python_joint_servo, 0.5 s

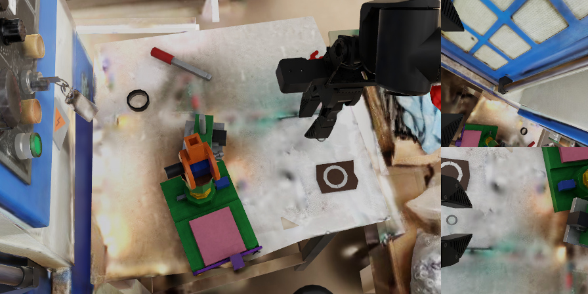R joints -84 -92 96 -124 -44 57 43, 350 -393 76, 6 19 -98, 83 -56 -5, 38. L joints 136 39 -172 -118 -164 69 48, 265 234 528, 54 -9 -84, -16 -99 0, 108. Camera 169 35 1039, 26 -26 -93, -71 -71 0
right.servo_j([-1.468, -1.604, 1.672, -2.160, -0.764, 0.997, 0.755])
right.gripper.move(0.038)
left.servo_j([2.376, 0.675, -2.997, -2.066, -2.861, 1.204, 0.838])
left.gripper.move(0.108)

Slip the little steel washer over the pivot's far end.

right.servo_j([-1.467, -1.559, 1.671, -2.190, -0.817, 1.171, 0.645])
